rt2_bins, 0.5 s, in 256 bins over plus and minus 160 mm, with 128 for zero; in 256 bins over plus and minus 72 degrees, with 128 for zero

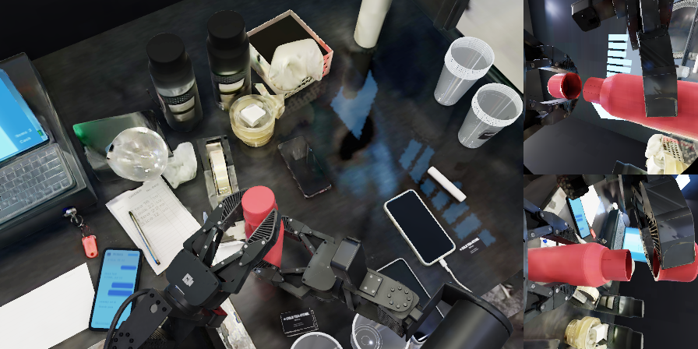R 456 -15 160, 71 64 -28, 67 -75 0, 61. L 450 -18 305, 51 -82 25, 86 48 -18, 46. Camera 222 50 889, 42 -13 -90, -29 -96 0

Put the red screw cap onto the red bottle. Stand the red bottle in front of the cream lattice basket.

0 128 129 128 128 128 128 148 131 127 123 134 112 130 179
